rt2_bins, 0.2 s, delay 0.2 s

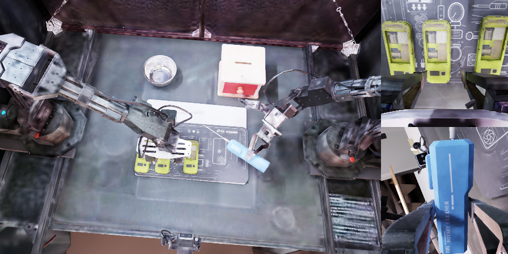R -69 -169 107, -66 57 -49, 34 -35 -87, 35. L -89 82 52, 0 2 -100, 1 -100 -2, 51. Camera -293 4 865, 37 1 -93, 7 -100 2

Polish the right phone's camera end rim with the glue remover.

0 128 128 128 128 128 128 255 128 128 128 128 128 128 52
